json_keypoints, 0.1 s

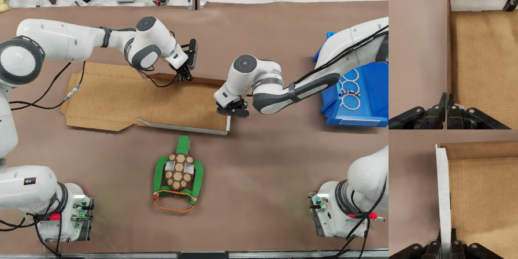R 380 -132 19, 0 2 -100, 15 99 2, 9. L 528 42 50, -4 -37 -93, -99 13 -1, 3. Camera -96 21 1036, 36 0 -93, -1 -100 0
{"right": {"points": [379.8, -134.5, 139.3, 377.9, -146.7, 19.1, 382.3, -117.8, 19.6]}, "left": {"points": [532.5, 86.3, 161.0, 516.0, 43.5, 49.5, 539.0, 40.6, 49.6]}}

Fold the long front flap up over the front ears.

{"right": {"points": [381.7, -130.2, 139.7, 377.0, -155.7, 19.6, 384.6, -103.9, 19.7]}, "left": {"points": [536.1, 88.9, 157.7, 504.0, 46.9, 46.8, 555.9, 40.1, 46.7]}}
